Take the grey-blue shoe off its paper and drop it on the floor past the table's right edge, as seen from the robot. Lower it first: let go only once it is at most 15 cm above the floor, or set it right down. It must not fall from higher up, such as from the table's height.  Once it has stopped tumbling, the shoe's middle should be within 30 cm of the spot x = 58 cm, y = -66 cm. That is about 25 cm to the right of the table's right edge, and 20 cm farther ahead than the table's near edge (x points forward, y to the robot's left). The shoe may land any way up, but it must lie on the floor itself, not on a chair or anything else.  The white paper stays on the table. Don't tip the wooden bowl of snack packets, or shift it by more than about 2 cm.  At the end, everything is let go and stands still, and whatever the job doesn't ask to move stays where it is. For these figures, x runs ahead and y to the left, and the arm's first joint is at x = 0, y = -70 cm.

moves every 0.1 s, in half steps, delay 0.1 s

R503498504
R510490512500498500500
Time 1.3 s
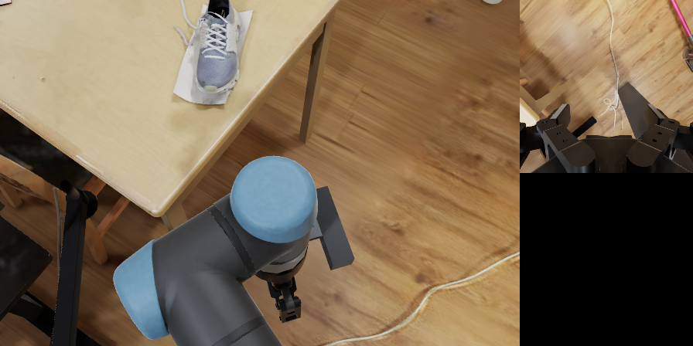C566 R504676292502600500527499404085

R523480526499494502500
R536468542499490502500
R553456562500486504500
R568448584500482504500
R584442606500480504500
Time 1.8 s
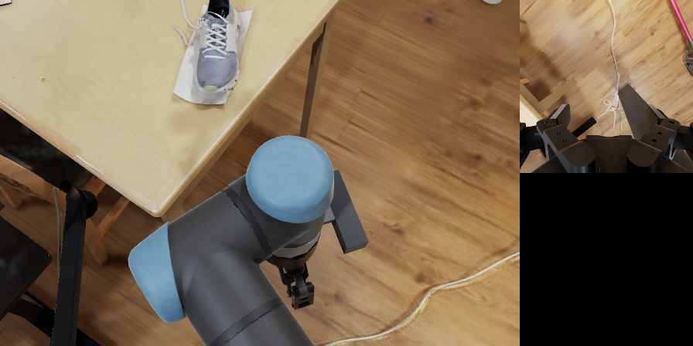C566 R510672298502600500531499405085

R597442629500476504500
R609446649501474507500
R618454670501470507500
R624466689500468509500
R626484706500466509500
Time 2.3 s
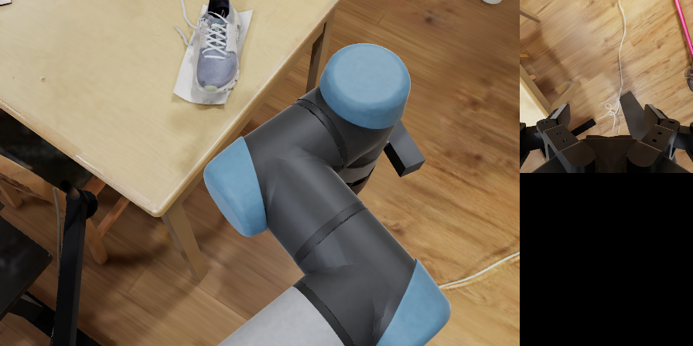C566 R526663319499600500543501410085

R623504720500464509500
R618526733500462509500
R587530680501470507500
R580548686501470507500
R572568693501470507500
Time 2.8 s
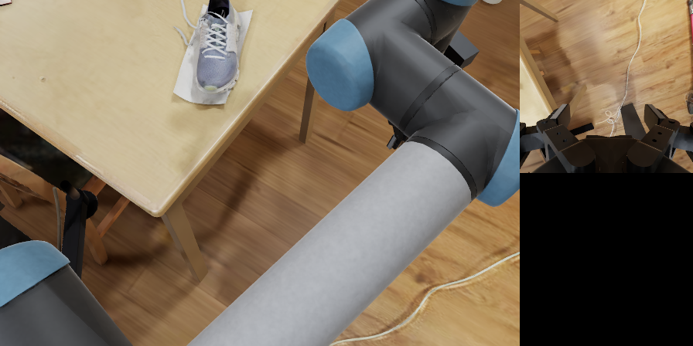C566 R543664350495600500558503419085

R567592710500466509500
R560616723500464509500
R539600673499472506500
R529616672499472506500
R515630667499472506500
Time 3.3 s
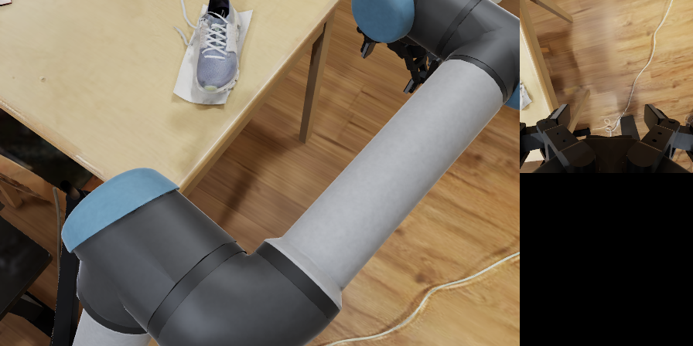C566 R553677379492600499570505429085

R506650671498470508500
R495668672500468509500
R484678662500468509500
R472680646500470509500
R463676628500472509500
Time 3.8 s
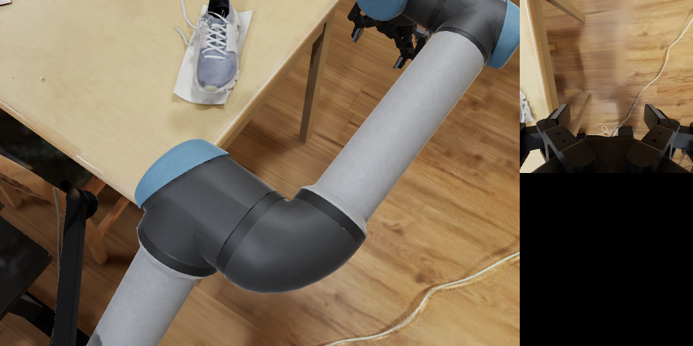C566 R554699405488599498580508441085

R459664607499474506500
R457650588499476506500
R459630569500480504500
R463606553500484504500
R470578536498488504500
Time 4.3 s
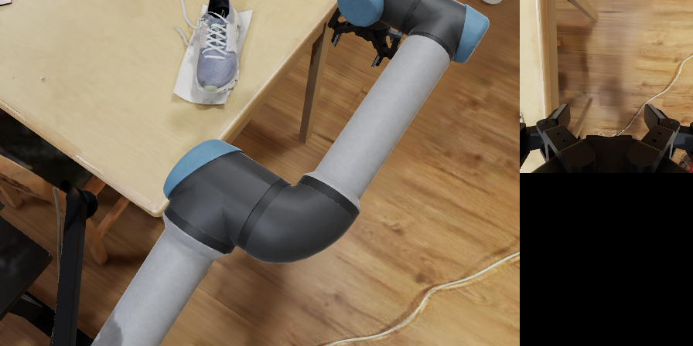C566 R549721419486599496587510451085

R479552523499492502500
R486532513
R490520506
R492514502
R495510502
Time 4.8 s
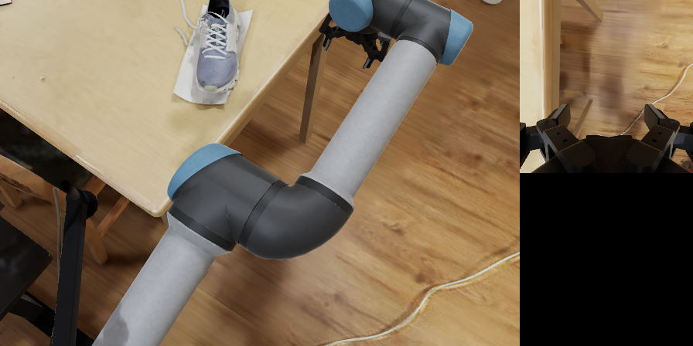C566 R547726422486599496588511454085

R496506500
R496502500
R496502500
R496502500
hold
hold
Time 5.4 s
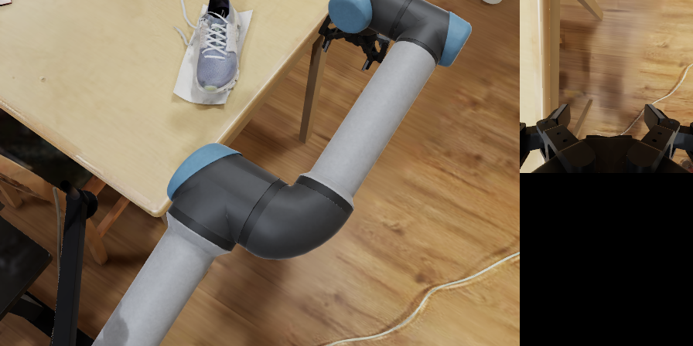C566 R546728422485599496588511454085

R496498500
R496498500
R496498500
hold
R502488513503500499500
R507478524507500495500
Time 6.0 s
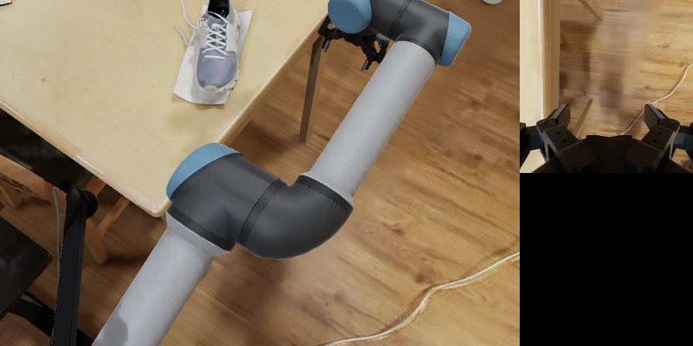C566 R546727422486599496588511454085

R508470532510500494500
R507468533513498493500
R503468533514498491500
R499468531514498491500
R492472523512498490500
